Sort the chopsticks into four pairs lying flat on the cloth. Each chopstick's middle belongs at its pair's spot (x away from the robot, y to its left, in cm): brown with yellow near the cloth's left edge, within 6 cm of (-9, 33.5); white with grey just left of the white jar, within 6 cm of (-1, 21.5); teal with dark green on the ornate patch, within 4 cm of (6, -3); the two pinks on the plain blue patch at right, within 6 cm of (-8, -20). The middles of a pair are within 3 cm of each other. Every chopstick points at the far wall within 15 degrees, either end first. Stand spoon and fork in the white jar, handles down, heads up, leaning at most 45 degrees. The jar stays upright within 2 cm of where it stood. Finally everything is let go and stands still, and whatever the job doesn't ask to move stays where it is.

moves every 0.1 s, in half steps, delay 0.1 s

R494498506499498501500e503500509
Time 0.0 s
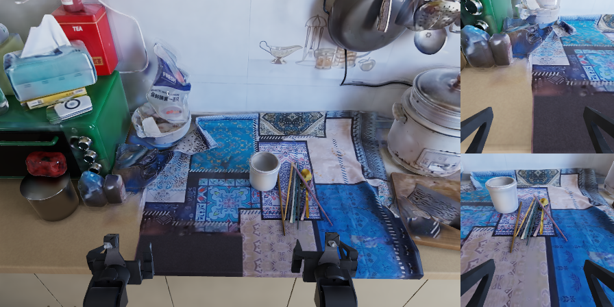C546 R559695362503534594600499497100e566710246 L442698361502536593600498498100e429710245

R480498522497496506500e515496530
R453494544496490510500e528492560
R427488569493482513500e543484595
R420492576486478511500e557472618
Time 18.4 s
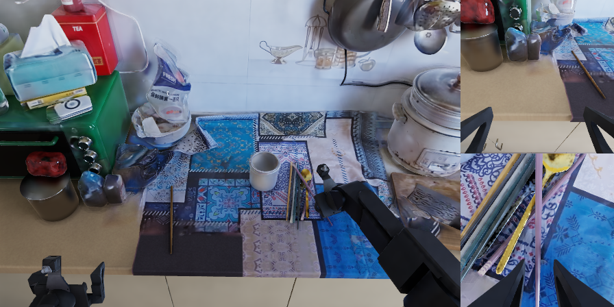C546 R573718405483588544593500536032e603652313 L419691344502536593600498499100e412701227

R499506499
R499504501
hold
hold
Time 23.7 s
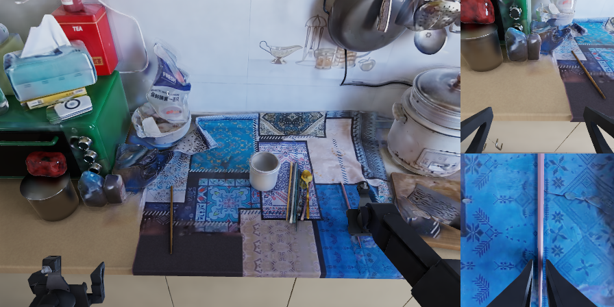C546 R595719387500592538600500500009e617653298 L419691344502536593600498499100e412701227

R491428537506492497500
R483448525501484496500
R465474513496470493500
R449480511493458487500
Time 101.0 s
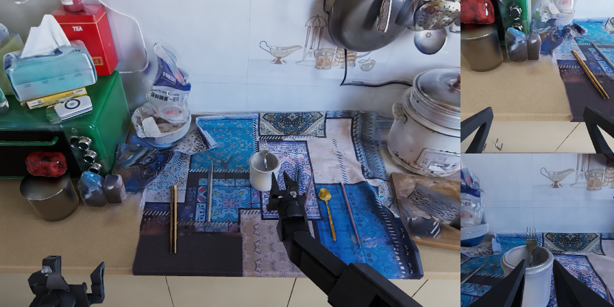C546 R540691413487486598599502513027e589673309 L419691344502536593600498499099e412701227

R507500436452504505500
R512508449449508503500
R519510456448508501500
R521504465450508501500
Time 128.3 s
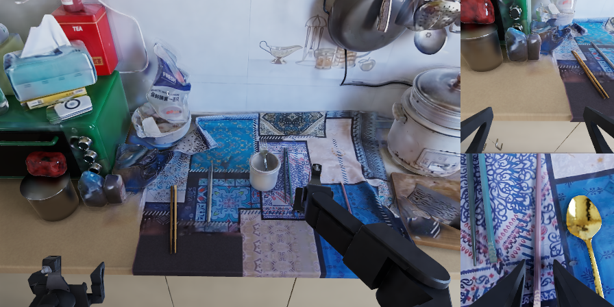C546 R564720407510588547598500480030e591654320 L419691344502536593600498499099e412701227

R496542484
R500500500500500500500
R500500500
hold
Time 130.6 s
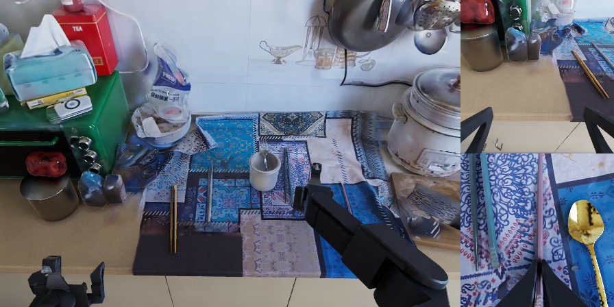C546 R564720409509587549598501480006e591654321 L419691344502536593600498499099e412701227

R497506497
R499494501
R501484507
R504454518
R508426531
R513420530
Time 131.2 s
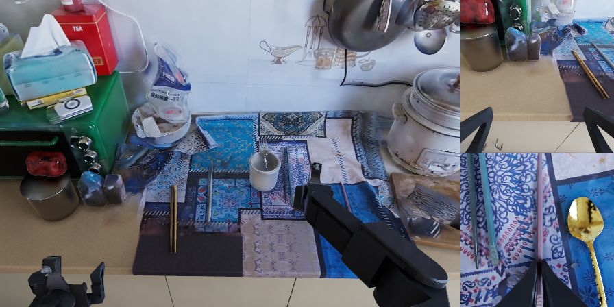C546 R564719408509588546598501480006e591654321 L419691344502536593600498499099e412701227

R517420526507498499495
R540444489506492500495
R562456461504488499495
R602466433503488497495
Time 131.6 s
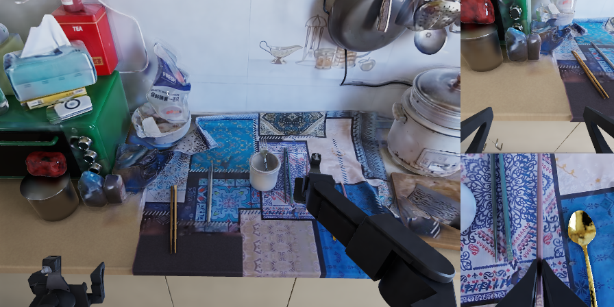C546 R564710408506588547599502485006e595649320 L419691344502536593600498499099e412701227

R605482413500484497495
R590500406497482500495
R583500413500484500495
R561512437501488501495
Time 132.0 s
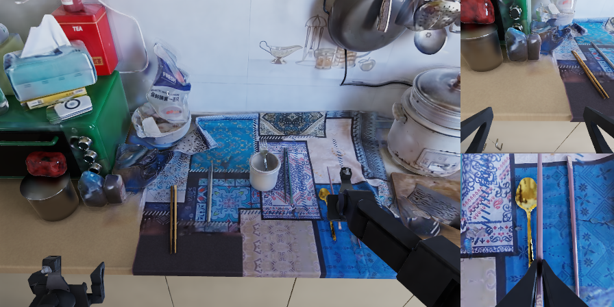C546 R583711392502589546600500495006e613647306 L419691344502536593600498499099e412701227

R546520458500494500495
R521518485
R511510497
R510504501
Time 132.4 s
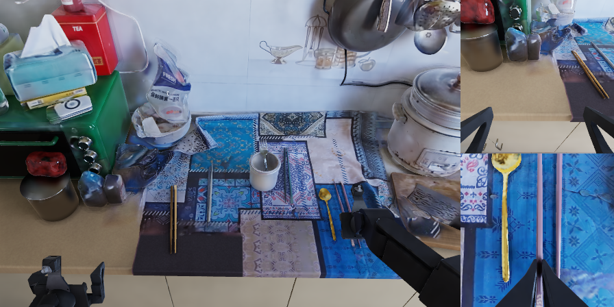C546 R589717385500589545600500500006e619647298 L419691344502536593600498499099e412701227

R513500501
R511496503
R508496503
R507496504
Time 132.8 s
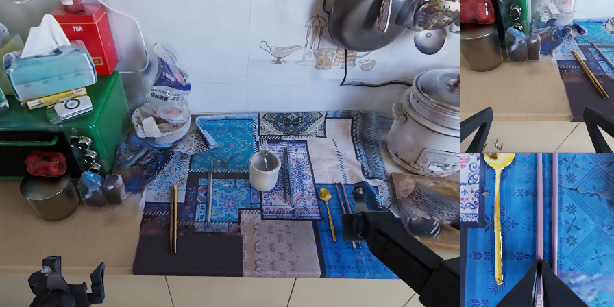C546 R590719385501589545600499499006e619647298 L419691344502536593600498499099e412701227

R506498503
R506498503
R501500501
R500498503501500501514
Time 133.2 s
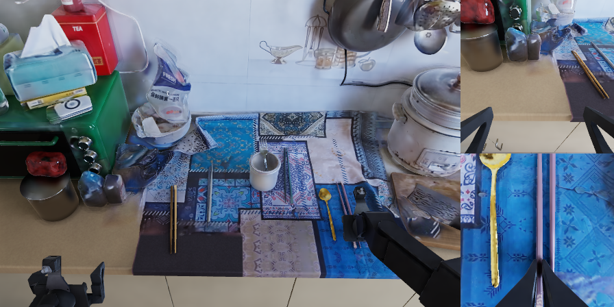C546 R591719385501589546600499499006e619648298 L419691344502536593600498499099e412701227

R500496503501500501510
R500494503501500501508
R499490504
R499492504
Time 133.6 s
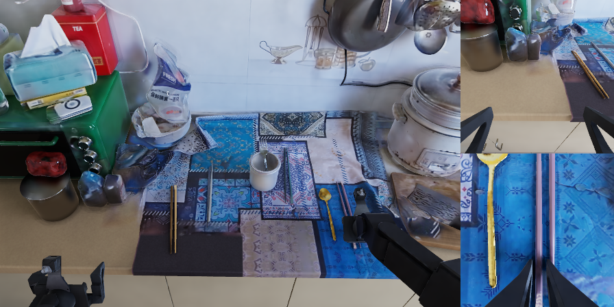C546 R591720385501589546600499499016e619648297 L419691344502536593600498499099e412701227

R499492504
R500492503
R500492503
R500492503
R503494503
R501496501
R503496500
R503496500
R501496501
hold
R499486507
R500476511
R500450525500500500517
R501434535501500499517
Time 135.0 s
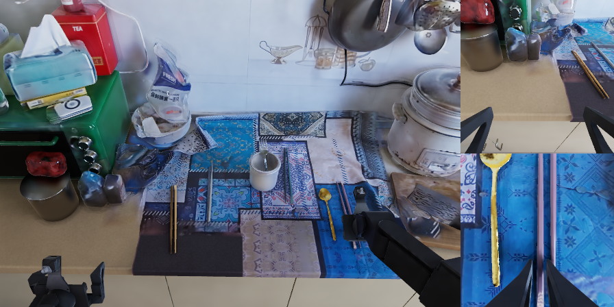C546 R591718385500589545600500499019e619647298 L419691344502536593600498499099e412701227

R494442545500500500510
R484464544493500499500
R461486566480502500500
R441492586473500501500
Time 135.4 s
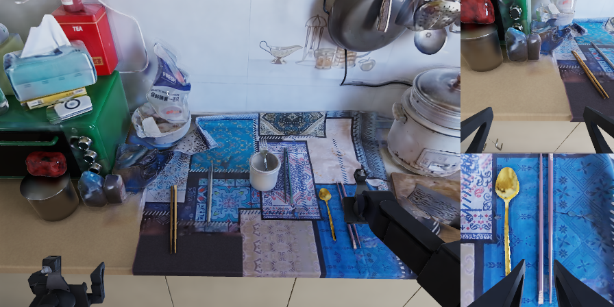C546 R589709392500592540600500499031e615643304 L419691344502536593600498499099e412701227

R446498593477502500500
R464508578479506498500
R501530541484508496500
R515538518493508496500
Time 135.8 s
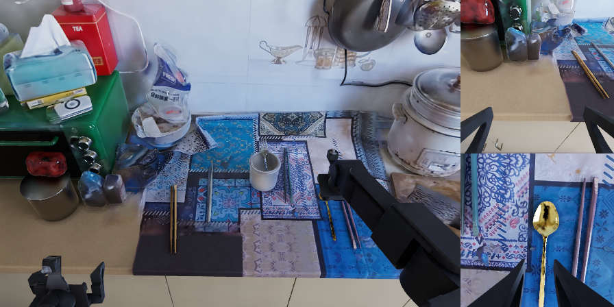C546 R576709407498597525600502502031e598641321 L419691344502536593600498499099e412701227

R517532503497506497500
R517528497497506497500
R500520497
R493518496
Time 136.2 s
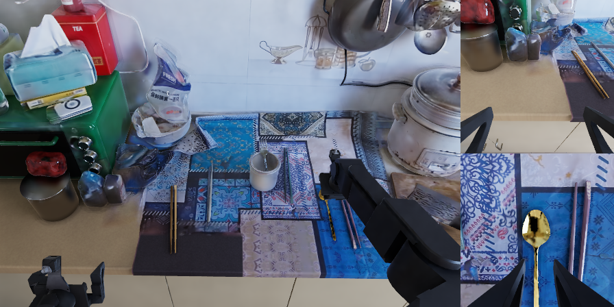C546 R580712409500597525600500499031e594641324 L419691344502536593600498499099e412701227

R494516494
R497516494
R497516494
R497514494
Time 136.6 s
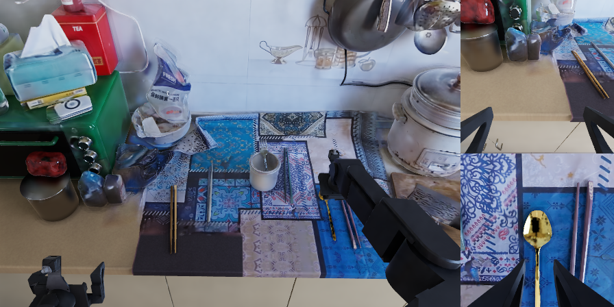C546 R579713409500597524600500499031e593641324 L419691344502536593600498499099e412701227

R497510494
R500504497
hold
hold
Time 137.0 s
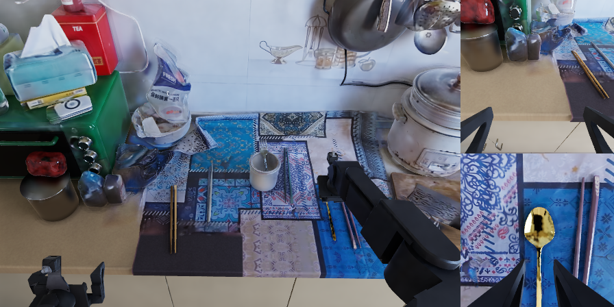C546 R579714408500597523600500499031e593642324 L419691344502536593600498499099e412701227

hold
R500506497
R500512494
R500510494
R500510497
R501510501
R501514501
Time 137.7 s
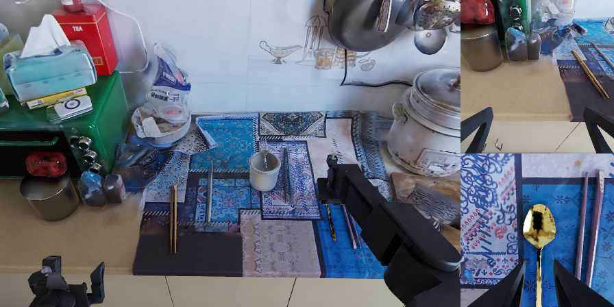C546 R579716408500597523600500499031e592643324 L419691344502536593600498499099e412701227

R501518499
R501516499
R501512499
R501508501
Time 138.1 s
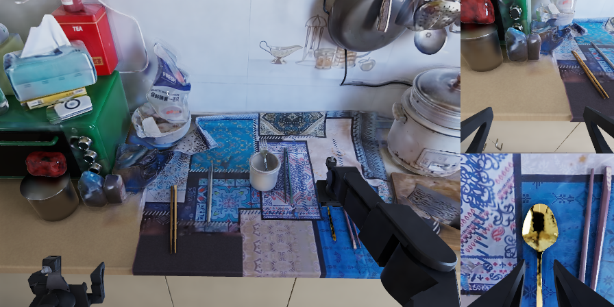C546 R579719407500597523600500499031e591644324 L419691344502536593600498499099e412701227

R500506500
hold
hold
hold
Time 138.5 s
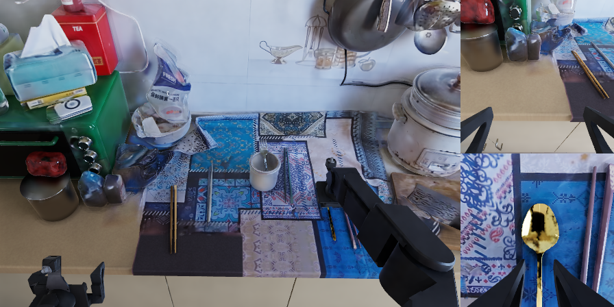C546 R578720407500597523600500499031e591645324 L419691344502536593600498499099e412701227

hold
R500500500500500500468
R500500500500500500468
R501500501500500500482
R500500500500500500491
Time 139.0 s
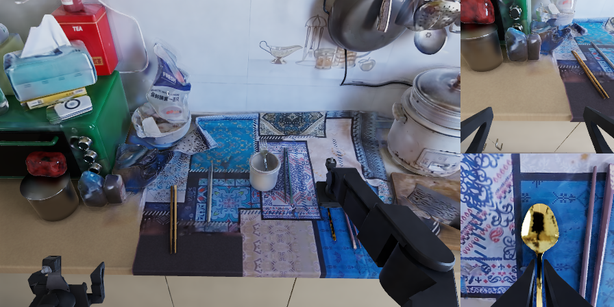C546 R578720407500597523600500499010e591645324 L419691344502536593600498499099e412701227

R501500501500500500491
R500500500500500500491
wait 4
R500488506
R500476508
R497448517510498501491
R491428523518498502491
R474404528541492505491
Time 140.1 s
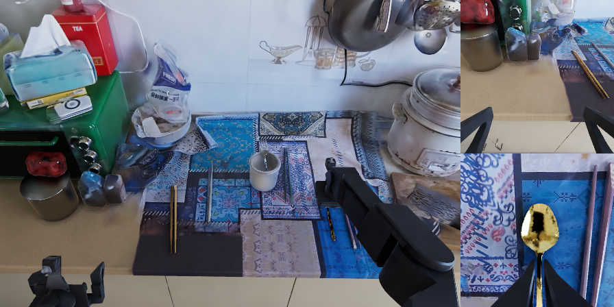C546 R576718408500597524600500499010e592644324 L419691344502536593600498499099e412701227

R484392530558494505491
R479402513559492506491
R465424501558490507491
R448434495557488506491
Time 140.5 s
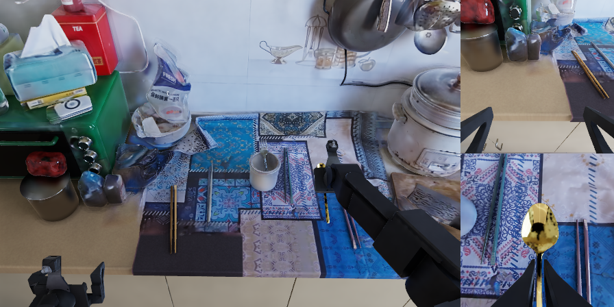C546 R572700414497581559600502502010e602644317 L419691344502536593600498499099e412701227

R449426500557490506491
R446412508561490507491
R446412511559492506491
R438418511557494506491
